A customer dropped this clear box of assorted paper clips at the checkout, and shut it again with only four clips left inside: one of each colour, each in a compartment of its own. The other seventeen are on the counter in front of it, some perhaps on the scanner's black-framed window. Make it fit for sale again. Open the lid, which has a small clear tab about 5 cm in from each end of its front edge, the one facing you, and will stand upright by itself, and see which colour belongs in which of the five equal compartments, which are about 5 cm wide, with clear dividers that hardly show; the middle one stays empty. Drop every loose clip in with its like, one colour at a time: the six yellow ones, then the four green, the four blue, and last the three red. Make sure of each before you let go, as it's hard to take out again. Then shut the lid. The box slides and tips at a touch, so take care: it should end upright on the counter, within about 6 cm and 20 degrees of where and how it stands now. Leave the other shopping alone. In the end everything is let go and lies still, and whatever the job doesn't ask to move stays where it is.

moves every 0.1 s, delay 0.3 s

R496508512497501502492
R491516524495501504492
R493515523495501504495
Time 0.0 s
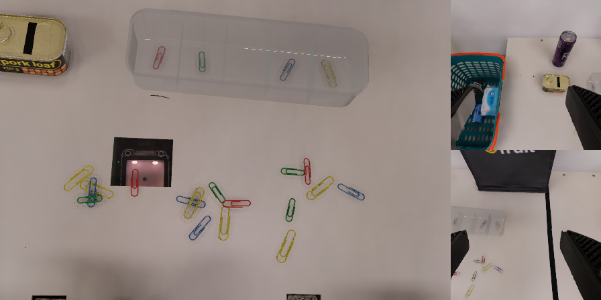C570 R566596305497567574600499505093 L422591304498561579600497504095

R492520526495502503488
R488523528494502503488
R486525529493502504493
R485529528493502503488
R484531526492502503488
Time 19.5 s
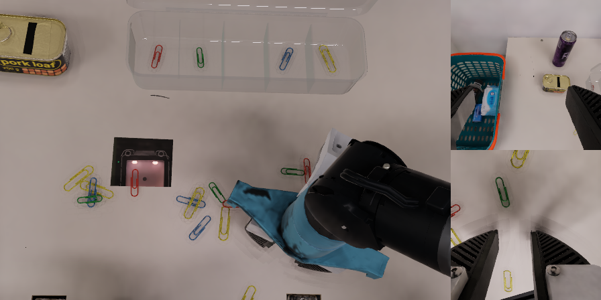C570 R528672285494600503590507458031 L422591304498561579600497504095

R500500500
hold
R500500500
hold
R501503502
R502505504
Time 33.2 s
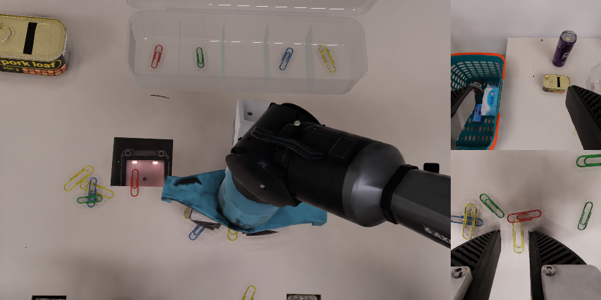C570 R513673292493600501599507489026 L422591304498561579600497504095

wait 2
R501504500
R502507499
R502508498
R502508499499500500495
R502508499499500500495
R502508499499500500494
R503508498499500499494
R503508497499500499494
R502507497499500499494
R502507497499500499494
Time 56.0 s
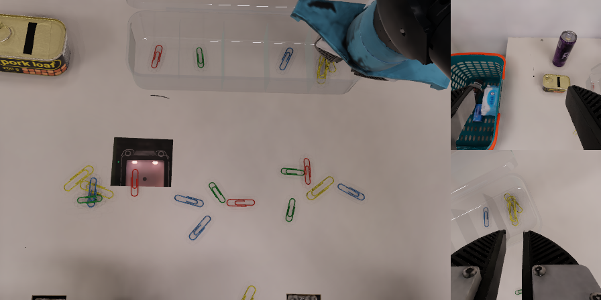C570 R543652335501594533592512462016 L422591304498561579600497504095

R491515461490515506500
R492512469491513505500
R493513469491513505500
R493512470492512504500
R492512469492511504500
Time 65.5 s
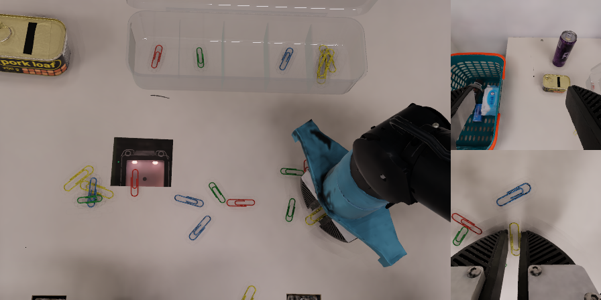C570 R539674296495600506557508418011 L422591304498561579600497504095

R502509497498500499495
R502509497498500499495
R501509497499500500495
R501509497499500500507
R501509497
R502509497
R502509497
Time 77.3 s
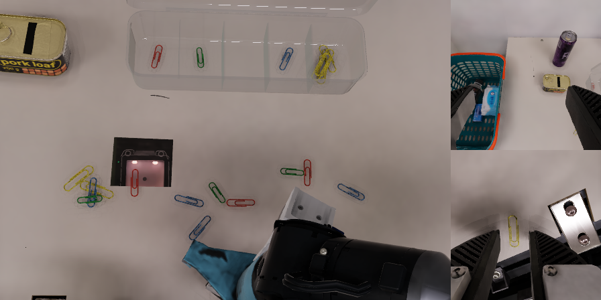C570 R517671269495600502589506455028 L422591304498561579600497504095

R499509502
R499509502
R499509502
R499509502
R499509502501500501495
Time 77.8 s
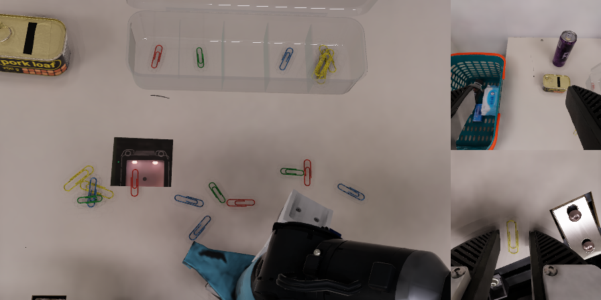C570 R517674269494600502589506455028 L422591304498561579600497504095

R499509502501500501495
R498509502501500501494
R498507502501500501494
R498507502501500501494
R498507503501500501494
R497507503501499502494
R497507503501499502494
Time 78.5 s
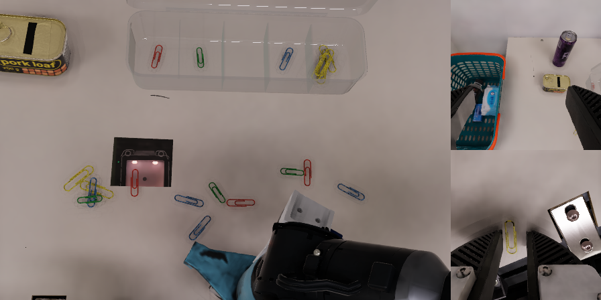C570 R518674269495600502589505454021 L422591304498561579600497504095

R497507503501499502494
R497506503501499502495
R498506502501499501495
R499506502501499501495
R500506501501499500495
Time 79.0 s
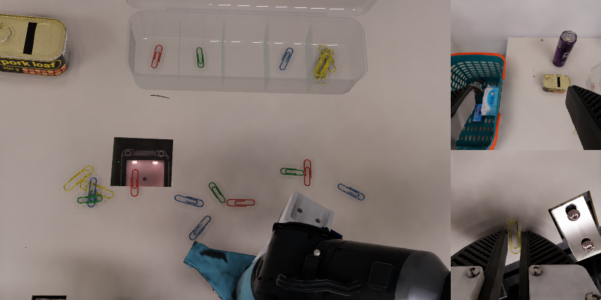C570 R517674269495600502588506454011 L422591304498561579600497504095

R500506501500499500495
R500506501500499500495
R500506502501499500495
R500506501501499500507
R501506501
R501506502
R501506502
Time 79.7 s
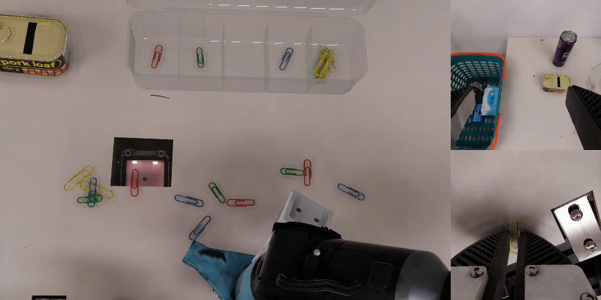C570 R517674269494600502588506454008 L422591304498561579600497504095

R501506502
R501506501
R501506501
R501506502
R501495502
R501484502
R507473514502498499500
R512463526504497499500
R516467536505495499500
R520475541506493499500
R520481541506493498500
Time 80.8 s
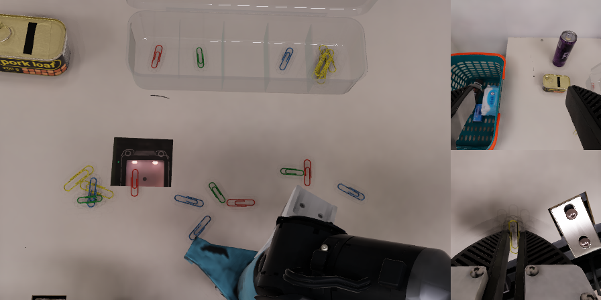C570 R518670271494600502588506454008 L422591304498561579600497504095

R520483541507493498500
R519482542507493499500
R519482542507493499500
R520482542507493499500
R521482542507493498500
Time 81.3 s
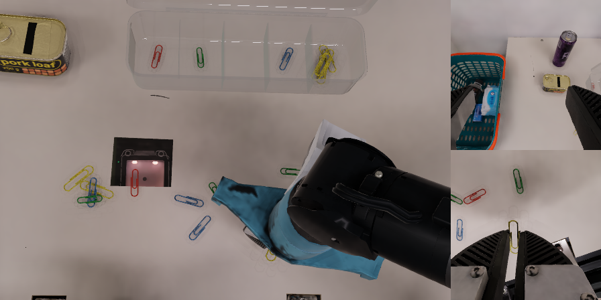C570 R525662286496600507591506459008 L422591304498561579600497504095

R521483541507493498500
R521484542506493497500
R521485542506493497500
R521485541506494497500
R521485541506494497500
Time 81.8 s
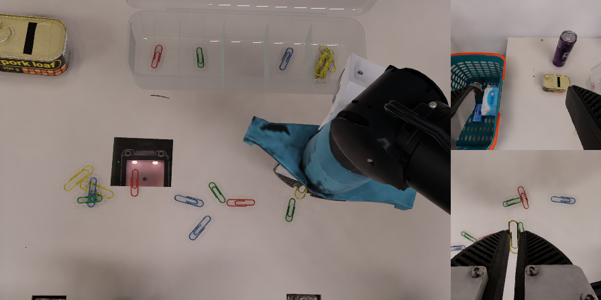C570 R532657302496599514594509466008 L422591304498561579600497504095

R521485542506494496500
R521485542506493496500
R516487544507493496500
R511490543508492496500
R507492540508493496500
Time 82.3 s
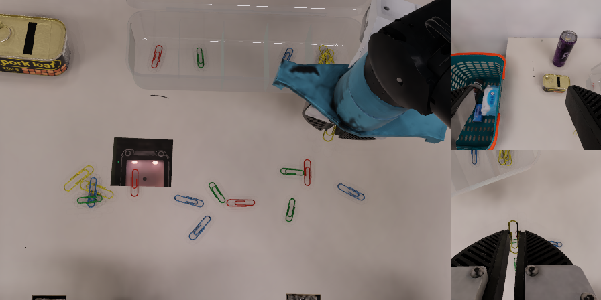C570 R539653317498598519596508472008 L422591304498561579600497504095

R505492534508494497500
R504494529507495498500
R503497525506496498500
R503498523506496499500
R502498521506497499500
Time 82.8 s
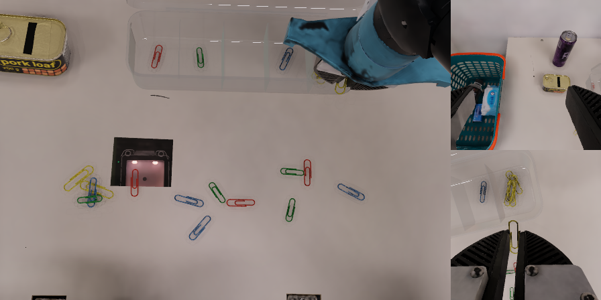C570 R542652330500597525598505480008 L422591304498561579600497504095

R502497519506497499500
R502496518505497499500
R502496518505497499500
R502496518505497499500
R502495516505498499500
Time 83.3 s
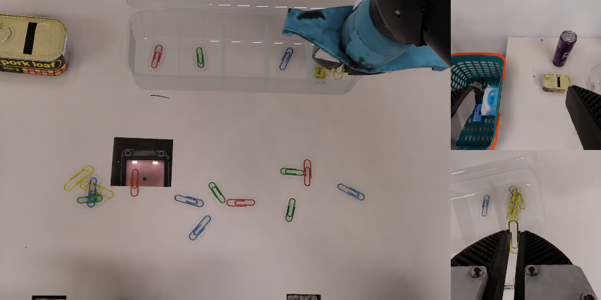C570 R542654335499596527598505483008 L422591304498561579600497504095

R502494513505498499500
R502493511504499499500
R502493510504499499500
R502493509504499499500
R502493509504499499500
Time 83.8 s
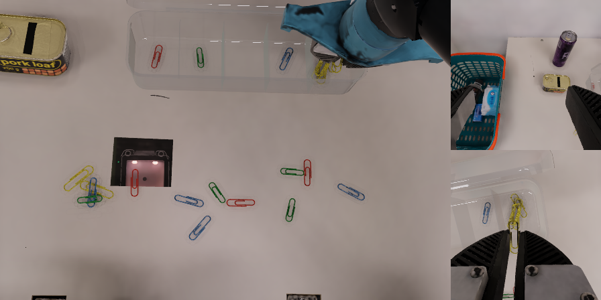C570 R542655338499596529599505485008 L422591304498561579600497504095

R501493507503499500500
R501495505
R501497503
hold
hold
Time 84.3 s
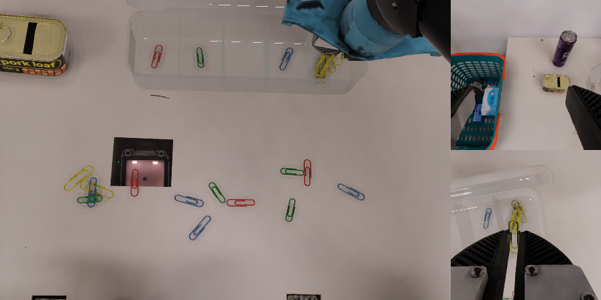C570 R542654340500595531599505486008 L422591304498561579600497504095

hold
hold
R499508502
R498517504
R498521503
R500524499
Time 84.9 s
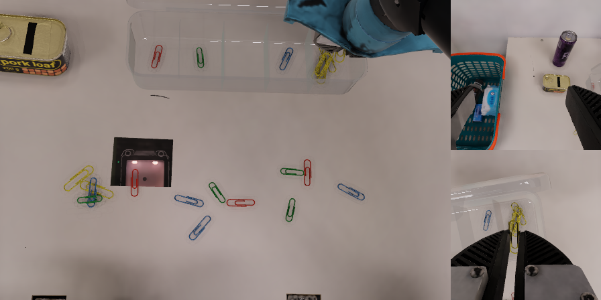C570 R543654341500595532599505487008 L422591304498561579600497504095

R501519496498501499514
R502512496498501499507
R502508496
R502507496
R501507496
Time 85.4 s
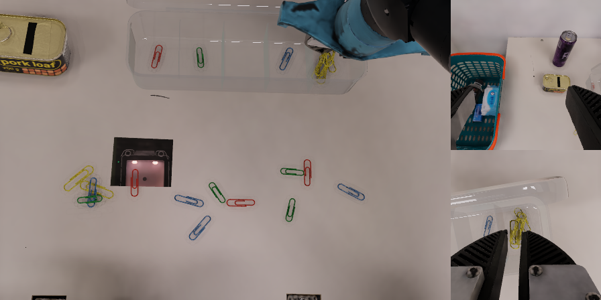C570 R542659343499594534599506487015 L422591304498561579600497504095

R501507496
R501506496
R501489492497504501500
R500470489496508503500
R500470476494512505505
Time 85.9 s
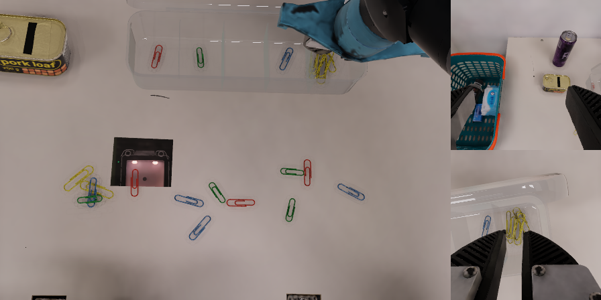C570 R542660342499594533599505487015 L422591304498561579600497504095

R497474465494514507505
R497485460494513507500
R485494461494512506500
R474500464494511505500
R470501470495510505500
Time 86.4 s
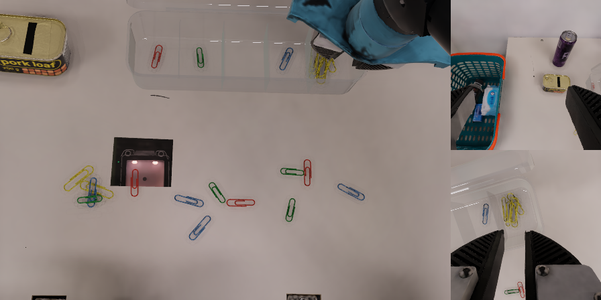C570 R543653335500596527596508474019 L422591304498561579600497504095

R466502475495509504500
R463502479496508503500
R460503482496507503500
R459504485496507503500
R459504486496507502500
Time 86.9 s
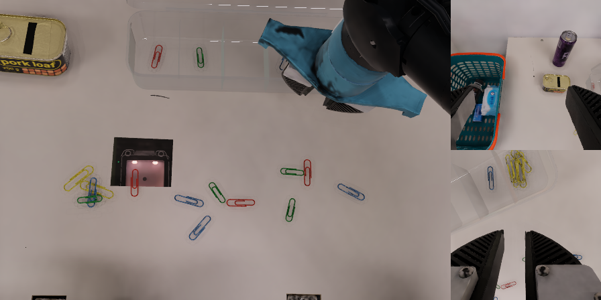C570 R533653323497598521591511461020 L422591304498561579600497504095

R459503486496507502500
R459503486496507502500
R459503486497507502500
R459504485496507502500
R458504485496507502500
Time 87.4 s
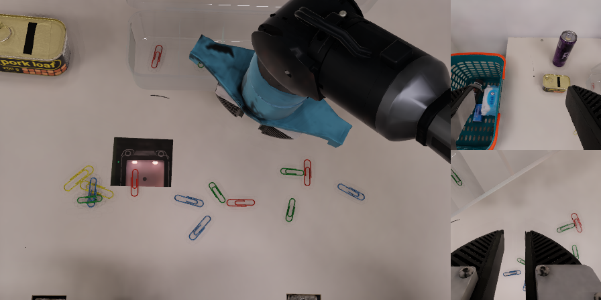C570 R515656317495598518587513453020 L422591304498561579600497504095

R458504485496507502500
R458503484496507503500
R458503483496507503500
R458503483495507502500
R459504483495507502500
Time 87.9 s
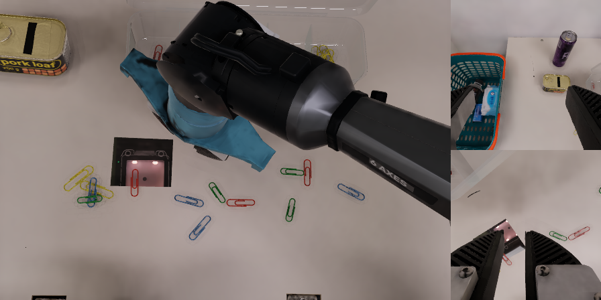C570 R498659312494599515583513445020 L422591304498561579600497504095

R459504483495507502500
R459504482495507502500
R462503483495507502500
R473501486496505501500
R479500488497504501500
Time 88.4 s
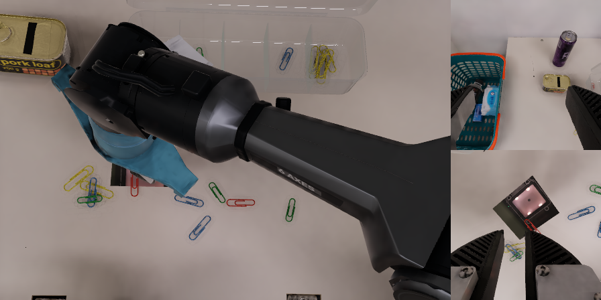C570 R481662307492599512577514438020 L422591304498561579600497504095

R481500489497503501500
R482500490497503501500
R484500490497503501500
R487499490497503500500
R489498491497502500500
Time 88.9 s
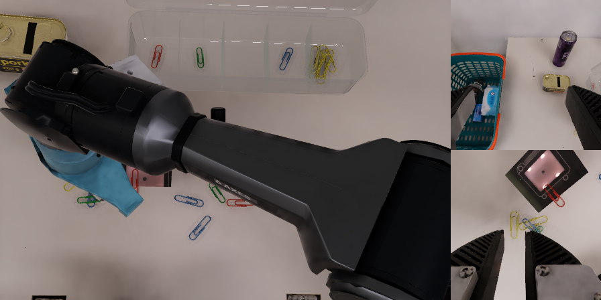C570 R470664303490599510573514433020 L422591304498561579600497504095

R491498492497502500500
R492498492
R492498492
R492498492
R495497493
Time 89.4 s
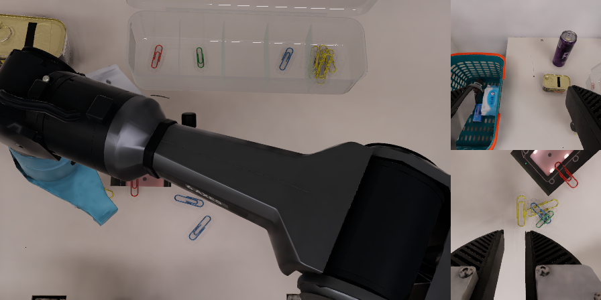C570 R464665301489599509571514431020 L422591304498561579600497504095

R498497494
R500496495
R500497495
R500497495
R500497495
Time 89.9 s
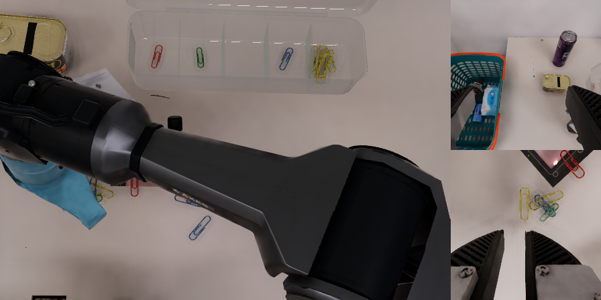C570 R462665300489599508570514430020 L422591304498561579600497504095

R500497495
R500498497
R500499498
R499499500
hold
hold
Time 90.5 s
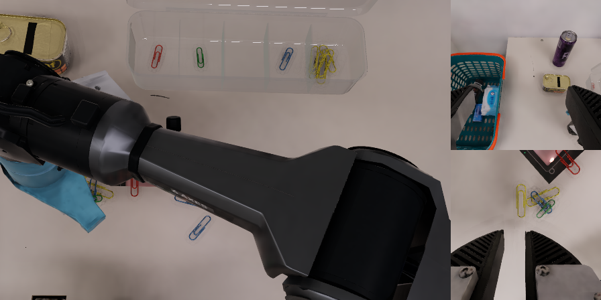C570 R462665299490599507570512430020 L422591304498561579600497504095

hold
hold
R514505500499501499495
R524508501499502499495
R529510502499502499494
R525506505500502500494
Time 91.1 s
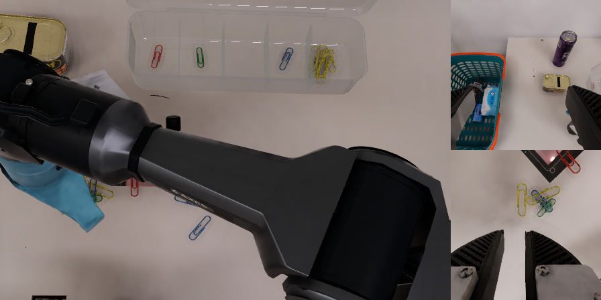C570 R462664299490599507570512430019 L422591304498561579600497504095

R519503506501501501495
R511500505501500502495
R508502504501500501495
R507503504501500501495
R507505504
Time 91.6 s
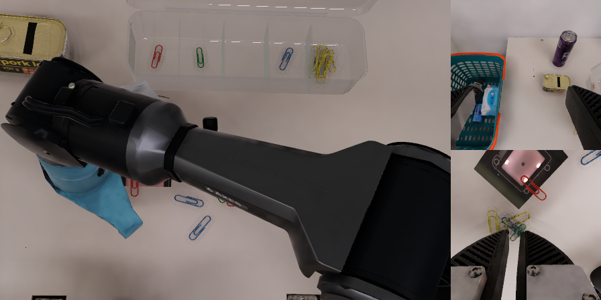C570 R473668298494600504568507427008 L422591304498561579600497504095

R507505505500501501500
R507504505
R507504504500500500500
R505503503
R503503503
